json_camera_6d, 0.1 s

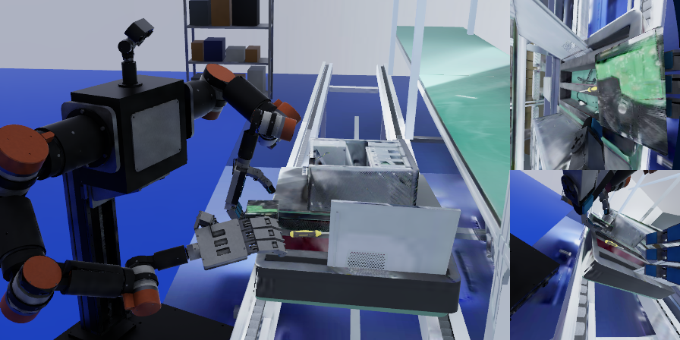R -51 183 1573, 6 31 95, -95 -27 14, 122, tips -101 -39 148, -151 -184 137, -123 -202 134, -93 -218 133. L 43 101 1855, 93 36 7, -34 92 -19, 54, tips -102 61 138, -108 129 141, -80 143 138, -51 156 134. Base. Head 26 43. Camera 935, 0 -94 -34
{"right": {"position": [-0.051, 0.183, 1.573], "rotation": [-0.300, 0.911, -0.283, -0.952, -0.269, 0.145], "gripper": 0.122, "thumb": [-0.101, -0.039, 0.148], "index": [-0.151, -0.184, 0.137], "middle": [-0.123, -0.202, 0.134], "ring": [-0.093, -0.218, 0.133]}, "left": {"position": [0.043, 0.101, 1.855], "rotation": [0.136, -0.154, -0.979, -0.341, 0.920, -0.192], "gripper": 0.054, "thumb": [-0.102, 0.061, 0.138], "index": [-0.108, 0.129, 0.141], "middle": [-0.080, 0.143, 0.138], "ring": [-0.051, 0.156, 0.134]}, "base": [0.000, 0.000, 0.000], "head": [0.450, 0.749]}

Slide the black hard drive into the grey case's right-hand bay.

{"right": {"position": [-0.050, 0.183, 1.573], "rotation": [-0.300, 0.911, -0.283, -0.952, -0.270, 0.143], "gripper": 0.125, "thumb": [-0.101, -0.040, 0.148], "index": [-0.151, -0.184, 0.137], "middle": [-0.122, -0.201, 0.135], "ring": [-0.093, -0.218, 0.133]}, "left": {"position": [0.043, 0.101, 1.855], "rotation": [0.138, -0.154, -0.978, -0.340, 0.921, -0.193], "gripper": 0.054, "thumb": [-0.101, 0.061, 0.138], "index": [-0.107, 0.128, 0.140], "middle": [-0.079, 0.142, 0.138], "ring": [-0.051, 0.156, 0.134]}, "base": [0.005, -0.009, 0.003], "head": [0.448, 0.747]}
